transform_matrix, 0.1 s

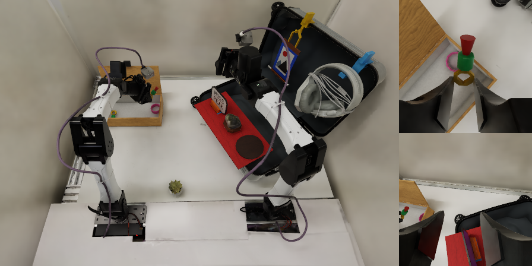R 485 -112 371, 94 27 -21, 23 -95 -20, 54. L 496 220 161, 50 -57 -65, -74 -68 3, 29. Camera -180 5 950, 52 -2 -86, -2 -100 2
right matrix: 0.250 0.228 0.941 0.485 -0.143 -0.953 0.268 -0.112 0.958 -0.202 -0.206 0.371; gripper: 0.054
left matrix: 0.454 -0.737 0.501 0.496 -0.467 -0.676 -0.570 0.220 0.759 0.025 -0.651 0.161; gripper: 0.029

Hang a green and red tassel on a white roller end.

right matrix: 0.409 0.330 0.850 0.452 -0.206 -0.875 0.439 -0.081 0.889 -0.355 -0.290 0.355
left matrix: 0.140 -0.819 0.556 0.502 -0.502 -0.543 -0.674 0.187 0.854 -0.185 -0.487 0.202; gripper: 0.000
